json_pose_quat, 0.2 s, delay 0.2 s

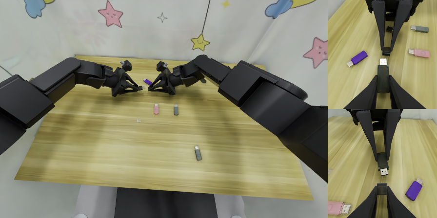R 599 54 44, -5 89 -45, 100 5 -1, 14. L 595 126 53, 14 -75 -65, -98 -18 0, 18. Base. Camera 217 23 547, 48 -3 -88, -3 -100 1
{"right": {"position": [0.599, 0.054, 0.044], "rotation": [0.381, -0.589, -0.616, -0.359], "gripper": 0.014}, "left": {"position": [0.595, 0.126, 0.053], "rotation": [0.269, 0.695, -0.583, 0.323], "gripper": 0.018}, "base": [0.000, 0.000, 0.000]}

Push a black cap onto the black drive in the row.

{"right": {"position": [0.600, 0.057, 0.046], "rotation": [0.380, -0.590, -0.616, -0.359], "gripper": 0.000}, "left": {"gripper": 0.000}}
